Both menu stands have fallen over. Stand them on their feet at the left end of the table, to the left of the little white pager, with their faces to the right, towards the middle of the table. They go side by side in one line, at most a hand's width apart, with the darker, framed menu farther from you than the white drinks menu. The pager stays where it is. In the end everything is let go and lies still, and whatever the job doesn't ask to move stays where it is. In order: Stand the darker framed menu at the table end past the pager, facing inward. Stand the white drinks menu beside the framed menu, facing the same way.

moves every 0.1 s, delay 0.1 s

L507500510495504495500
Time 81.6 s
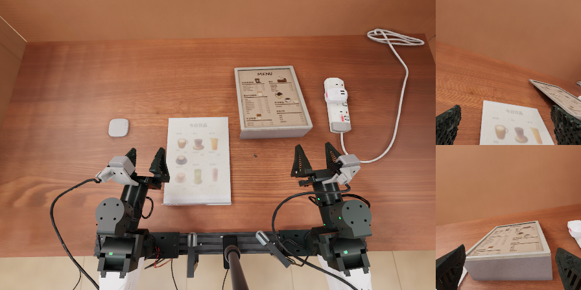C572 R561648295484501599596522515087 L454652294516512598593466489086

L513499519489507490500
L520500525484511486500
L524490526486513484500
L526483527488514482500
L526483528488514481500
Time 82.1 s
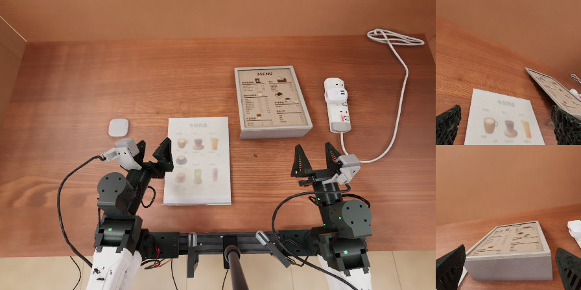C572 R561648295484502599596522515087 L458655302527529592587452490086

L526484528488514481500
L526484528488514481500
L526486527489514481500
L526488526488514481500
L526490525488514481500
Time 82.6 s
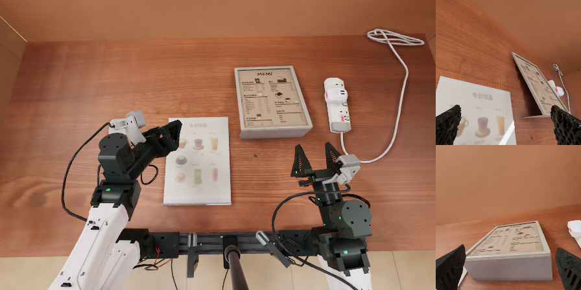C572 R561648295484502599596522515087 L467657313547541578573432493086

L526491525488514481500
L525496524487514480500
L525498523486514480500
L525500522486514480494
L525500522487514480494
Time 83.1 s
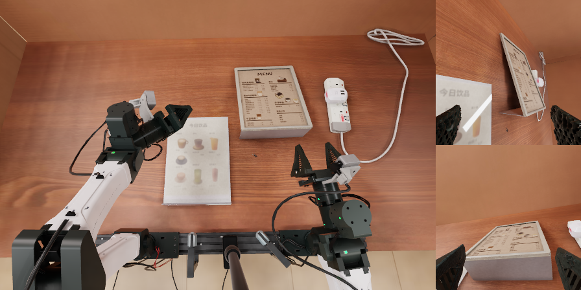C572 R561648295484502599596522515087 L475660323566544561555416500085

L525503521486514480494
L526504520486514480500
L526504520486515480500
L526505519486515480500
L528506519486515480494
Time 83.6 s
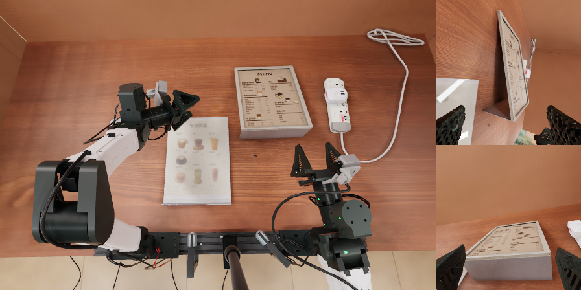C572 R561648295484502599596522515087 L483667333582539542536408515079

L529507517486516480494
L531508517486517480494
L531508515486517481500
L524503509490514486500
L523500504494512490500
